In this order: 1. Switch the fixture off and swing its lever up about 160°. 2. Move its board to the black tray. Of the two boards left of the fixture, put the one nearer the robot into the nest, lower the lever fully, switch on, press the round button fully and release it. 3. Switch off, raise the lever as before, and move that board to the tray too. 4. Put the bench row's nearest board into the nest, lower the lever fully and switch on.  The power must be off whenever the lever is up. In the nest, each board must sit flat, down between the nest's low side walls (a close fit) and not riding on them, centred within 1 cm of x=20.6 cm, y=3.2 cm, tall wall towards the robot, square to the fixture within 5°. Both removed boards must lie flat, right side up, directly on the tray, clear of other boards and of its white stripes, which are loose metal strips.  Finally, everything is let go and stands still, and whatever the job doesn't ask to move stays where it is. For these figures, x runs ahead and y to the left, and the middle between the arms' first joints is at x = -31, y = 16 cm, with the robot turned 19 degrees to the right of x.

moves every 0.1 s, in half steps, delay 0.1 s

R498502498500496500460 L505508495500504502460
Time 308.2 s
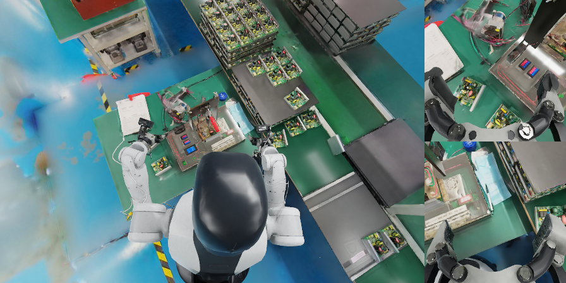C572 R571759347488557581599503512121e585753224 L423752348522556580596503471120e424746227

R497502494500490500460 L510516490499506504460
R496506489500480500460 L522536476498514511460
R497510484500474498460 L534548465497522517470
R502510489500484498460 L524538473496514511482
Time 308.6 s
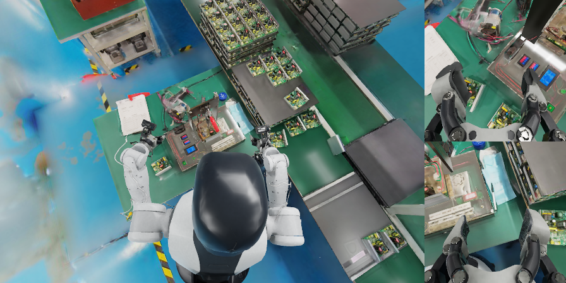C572 R569759346479557580597503523071e587752224 L427757345525558578593508464073e424746224

R500510490500482498468 L526536473498514511492
R494510487500474500484 L531544468499520514500
R502512487500478498494 L532550466497520515500
R501512486500476498500 L532548466497520515500
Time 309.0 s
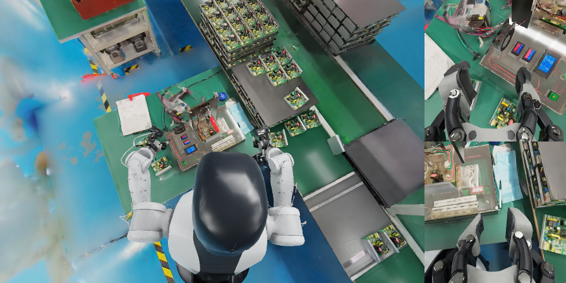C572 R567760344467557575592503539033e593751222 L432765339529561574587516453060e423744218

R495512485500472498500 L536552463497522517500
R500510488500478498500 L532546466497520515500e470480471
R498510488500476500500 L534548465496520513500e463476474
R496510487500472500500 L534554461497522517500
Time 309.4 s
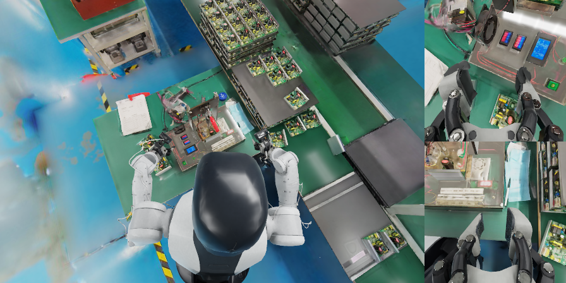C572 R566762341453557568583502555033e598748222 L438774333532565569577524441060e420742212

R500508490500478498500 L532550464497520515500
R498506490502478498500 L534550463496520513500
R496506487502472500500 L536552463497522515500e464478492
R498508488500476500500 L532550464495520515500e460476495
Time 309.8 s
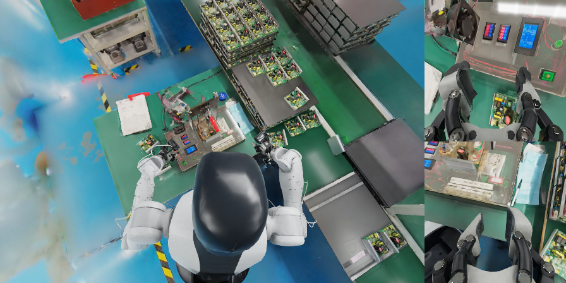C572 R564764337440556557569502572033e605745224 L446784326535570563563532429060e415738209

R498510488500474498500 L530550464495520517500
R491510485500470498500e551468523 L532548466497520515500
R496506491500478498500e550466519 L525538471497516509500
R498510486500474498500 L515526481497510507500
